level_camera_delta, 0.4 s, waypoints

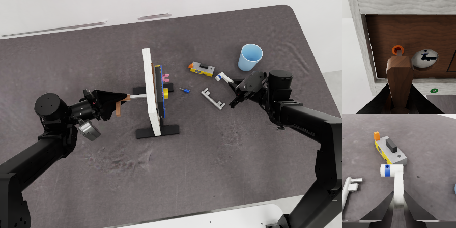R 213 704 384, -57 51 64, 75 -1 66, 10. L -145 575 267, 93 1 36, -1 100 -1, 17. Camera 747, -1 94 35, 100 1 0

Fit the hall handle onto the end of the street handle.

R443441472484531491490 L500500500500500500483
